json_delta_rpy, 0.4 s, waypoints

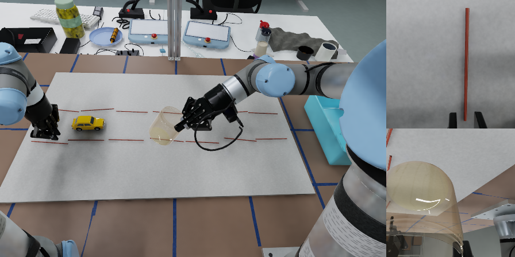R 429 -16 170, -33 80 -50, -92 -38 0, 4. L 477 394 67, 0 0 -100, 100 -8 0, 18. Camera 4 2 711, 61 -9 -79, -5 -100 7

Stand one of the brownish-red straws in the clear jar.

{"right": {"position": {"x": -0.1, "y": 0.0, "z": 0.0}, "rotation": {"roll": 0.0, "pitch": 0.0, "yaw": -0.1}, "grip": 0.00}, "left": {"position": {"x": 3.9, "y": 2.5, "z": -43.0}}}
